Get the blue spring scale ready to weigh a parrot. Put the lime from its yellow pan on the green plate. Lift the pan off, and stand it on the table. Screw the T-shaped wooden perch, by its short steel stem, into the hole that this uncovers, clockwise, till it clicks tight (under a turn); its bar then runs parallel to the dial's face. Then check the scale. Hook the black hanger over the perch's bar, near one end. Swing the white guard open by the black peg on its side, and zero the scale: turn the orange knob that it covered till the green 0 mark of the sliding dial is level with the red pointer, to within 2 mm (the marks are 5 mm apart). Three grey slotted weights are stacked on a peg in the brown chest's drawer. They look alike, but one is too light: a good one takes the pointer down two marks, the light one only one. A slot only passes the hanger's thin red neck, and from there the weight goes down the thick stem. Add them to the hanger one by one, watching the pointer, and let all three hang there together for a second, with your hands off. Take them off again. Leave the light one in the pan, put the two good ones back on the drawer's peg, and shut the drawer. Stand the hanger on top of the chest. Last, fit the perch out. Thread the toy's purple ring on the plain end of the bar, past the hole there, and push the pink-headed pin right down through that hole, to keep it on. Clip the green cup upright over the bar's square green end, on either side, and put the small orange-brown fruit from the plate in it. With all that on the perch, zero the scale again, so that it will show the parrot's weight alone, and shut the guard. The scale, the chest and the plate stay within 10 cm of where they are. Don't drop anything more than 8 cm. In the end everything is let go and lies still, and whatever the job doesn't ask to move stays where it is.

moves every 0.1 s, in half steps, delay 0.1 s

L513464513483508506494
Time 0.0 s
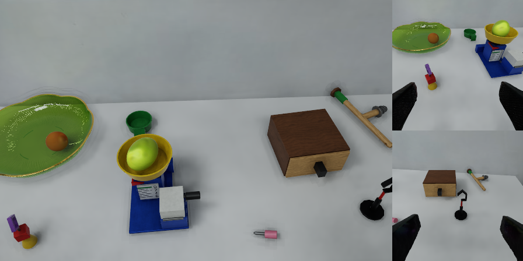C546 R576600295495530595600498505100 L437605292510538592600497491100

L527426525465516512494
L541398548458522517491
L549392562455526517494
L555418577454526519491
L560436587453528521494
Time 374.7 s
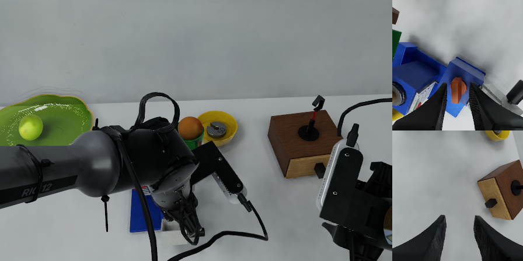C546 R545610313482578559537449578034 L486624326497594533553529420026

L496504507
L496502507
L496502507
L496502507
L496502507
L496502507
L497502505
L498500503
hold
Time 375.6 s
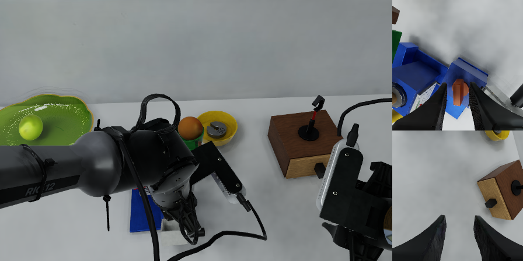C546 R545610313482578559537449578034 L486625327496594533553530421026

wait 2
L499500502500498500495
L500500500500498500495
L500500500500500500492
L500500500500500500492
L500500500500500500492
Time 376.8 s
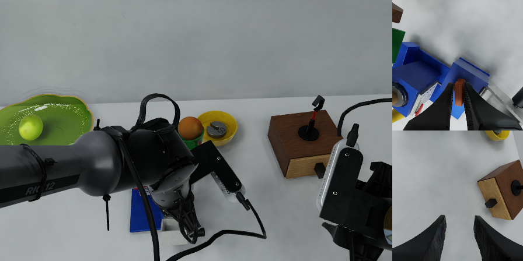C546 R545610313482578559537449578034 L486625327496594534554531421012

L500500500498542515500
L500500500498560522500
L501500498498568527500
L500500500498568527500
L500500500498568527500
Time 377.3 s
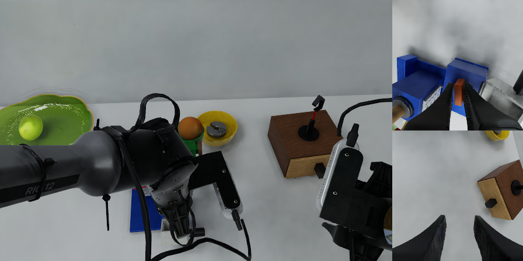C546 R545610313482578559537449578034 L486625327496594534526533409012

L500500500498570527500
L500500500498570527500
L500500500498570527500
L499500502498568527500
L499502502498568527500
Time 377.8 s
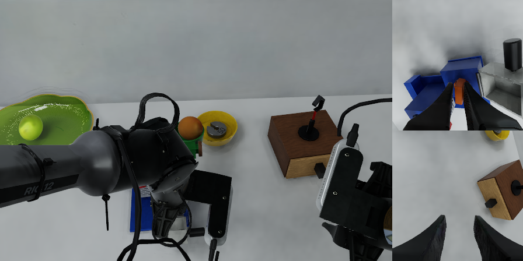C546 R545610313482578559537449578034 L486625327497594534478532408012

L499502502498568527500
L501502503499548521500
L499502502500528512500
L501502503500512504500
L501504503500506504500
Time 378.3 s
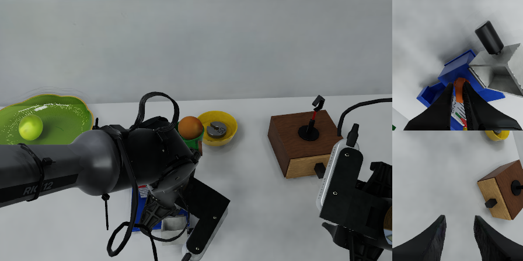C546 R545610313482578559537449578034 L486624327497594534447527420012

L501504503501506503500
hold
L501502503
L501502503
L501504503
L501504503
L501504503
L501502503501504503514
L501504503501504503512
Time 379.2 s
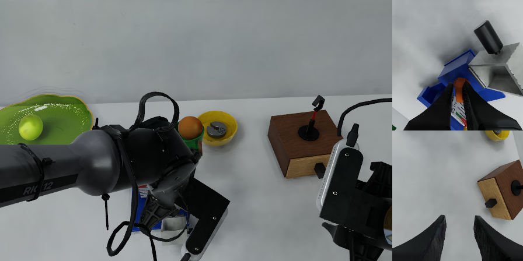C546 R545610313482578559537449578034 L486624327497594534446527420014

L501502503499504502507
hold
hold
hold
L503474490
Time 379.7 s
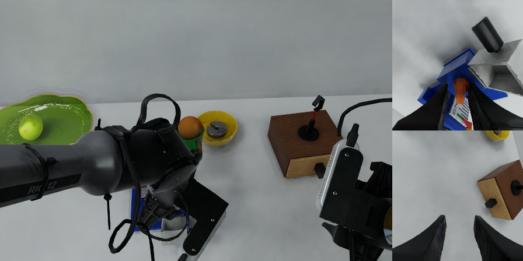C546 R545610313482578559537449578034 L485625327496594534443526422023

L502450480
L478442471502488492500
L456446460505476484500
L427474454505464475500
L406498451505456468500
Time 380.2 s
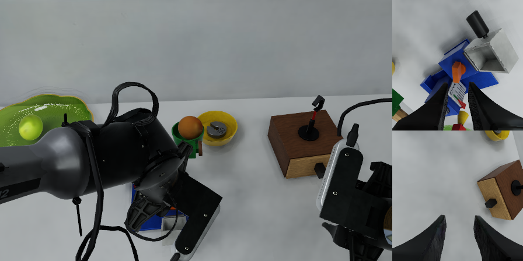C546 R545610313482578559537449578034 L481617324498593536449530419023

L406530458505456464510
L413552462506460462510
L449540477505474473505
L479518488505486484500
L501498498503494490500
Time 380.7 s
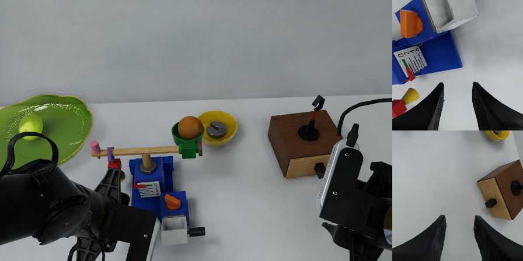C546 R545610313482578559537449578034 L464624316506592539477539411033

L504494500503496495500
L503496499
L502498497
L502498497
L500498496
